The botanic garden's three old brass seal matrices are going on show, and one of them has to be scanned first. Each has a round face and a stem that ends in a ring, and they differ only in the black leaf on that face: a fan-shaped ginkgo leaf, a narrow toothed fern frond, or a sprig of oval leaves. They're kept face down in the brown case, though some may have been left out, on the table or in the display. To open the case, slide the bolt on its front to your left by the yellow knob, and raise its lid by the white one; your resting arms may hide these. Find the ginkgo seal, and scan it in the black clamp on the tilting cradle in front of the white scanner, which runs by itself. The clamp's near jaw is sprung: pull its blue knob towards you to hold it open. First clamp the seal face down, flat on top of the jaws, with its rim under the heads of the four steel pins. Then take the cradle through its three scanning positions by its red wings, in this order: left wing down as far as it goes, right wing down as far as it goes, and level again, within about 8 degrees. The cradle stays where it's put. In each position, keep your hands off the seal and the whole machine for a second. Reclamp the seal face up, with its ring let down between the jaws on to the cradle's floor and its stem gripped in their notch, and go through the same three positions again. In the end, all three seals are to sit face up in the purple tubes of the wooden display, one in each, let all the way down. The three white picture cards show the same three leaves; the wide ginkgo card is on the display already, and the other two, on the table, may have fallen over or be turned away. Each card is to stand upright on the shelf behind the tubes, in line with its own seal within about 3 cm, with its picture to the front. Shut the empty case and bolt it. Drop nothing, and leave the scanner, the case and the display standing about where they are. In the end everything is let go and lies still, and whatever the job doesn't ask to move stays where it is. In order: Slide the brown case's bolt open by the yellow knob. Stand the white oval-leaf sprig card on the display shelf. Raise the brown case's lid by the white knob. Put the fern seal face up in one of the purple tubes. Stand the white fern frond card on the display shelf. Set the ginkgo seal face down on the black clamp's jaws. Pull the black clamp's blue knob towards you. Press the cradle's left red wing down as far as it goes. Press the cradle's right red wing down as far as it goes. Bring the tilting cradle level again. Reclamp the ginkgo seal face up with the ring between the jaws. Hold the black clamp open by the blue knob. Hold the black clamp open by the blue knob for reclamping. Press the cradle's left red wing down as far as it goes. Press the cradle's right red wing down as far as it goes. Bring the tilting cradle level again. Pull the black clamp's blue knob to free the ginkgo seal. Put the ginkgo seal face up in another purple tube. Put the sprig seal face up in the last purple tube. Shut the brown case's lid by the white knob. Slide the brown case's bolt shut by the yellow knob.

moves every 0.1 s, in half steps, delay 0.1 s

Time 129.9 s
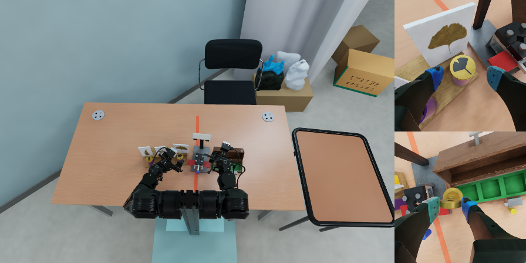C560 R523792373492584554592528471028e535759295 L469801380551558563580494440063e427753301

R495468504512498521490 L495466491481492474500
R494468502512498521490 L497476497478492474500
R494468502512500521490 L494480499477490475500
R491472502512500521490 L493478501480490475500
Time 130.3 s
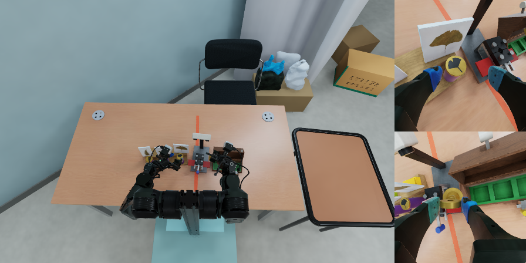C560 R522787373480578559587542474028e535759292 L469796378558557558580472447063e424752298

R487476503512498521490e514498486 L496476501480490475500
R480478501513498523490e516498484 L496476501478490474500
R486482499512498518490 L495476504478490474500
R480484498511496520490 L495476507478490474500
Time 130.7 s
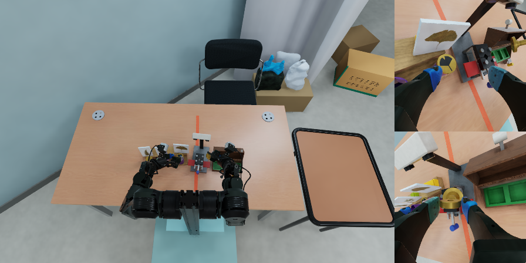C560 R518782373466568565579558480028e536758288 L470791377567553552574446461063e424752299

R481482502512498521490 L495478504478488474500
R474484500512498524490 L495478504478488474500
R473488499512500524490e506498485 L497478503477490472500
R472494497509500524490e510496484 L497478503477490472500e526514500
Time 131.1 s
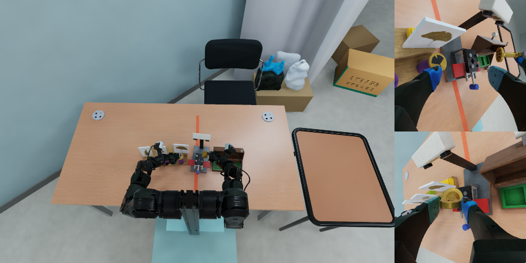C560 R514779374457557570570570485028e535758286 L469787377572549549565429475063e425753299

R471500496508496519490 L497478503478488474500e534518498
R466498497509496521490 L500476503479486471500
R465498498512496524490 L497480500477488472500
R463498496512496524490e505498491 L497482497474490472500
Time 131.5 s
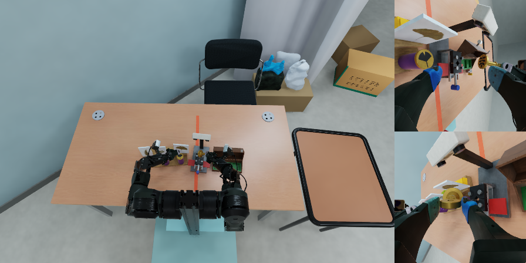C560 R508778373449546573559580492028e535758283 L469782377578541547551414491063e430755300

R466500497509498524490e512498493 L497484497474490472500e535514502
R465500495509496521490 L499486496477490472500e544518497
R465500495511496522490 L502484496477488469500
R463498496512496524490 L500490490477488472500
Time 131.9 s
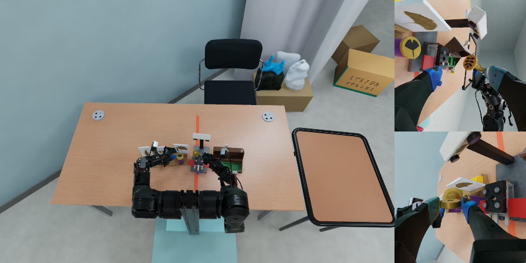C560 R502778373442531575546589498028e535758281 L470779376582533546532406510063e435757299

R463498496509496524490 L502498483477490475500
R476498499506498516490e507500502 L501500489486494483500
R480496501506500513490e511500504 L500498490487494485500
R480496498508498509490 L500498490485492481500e537508495
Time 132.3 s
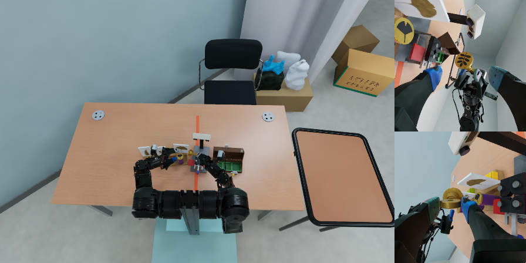C560 R497778372438520576534594503028e533758281 L470778374584526547517404524063e440759298

R480496498507496512490 L503500487485492481500e540508495
R487494500505498509490 L499498493493494488500
R484492503505498509490 L496500493492496491500
R481488502507498512490 L500500490490496488500
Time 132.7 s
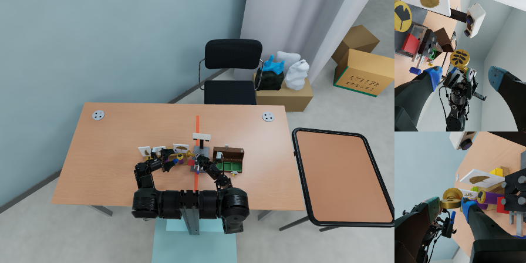C560 R494779371436515576529595506028e533758281 L471778372585521548506406532063e446760297

R478490502509498514490 L501500489489494486500e522502495
R485490504506500511490 L501500492492496491500e522502498
R491490505504500505490
R497488505
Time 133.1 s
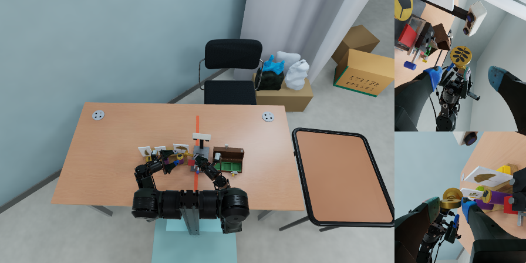C560 R492779371435510576524597508028e532758282 L471778371585518549498407538063e448760296

R495488504
R495488504
R495488504
R497490505
R497492503
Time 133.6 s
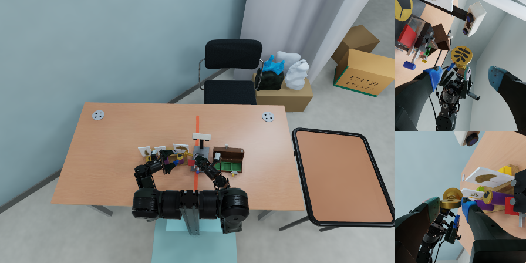C560 R492779371435509576524597509028e532758282 L471778371585518549498407538063e448760296

hold
hold
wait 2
L515504509
L531506516500498503500
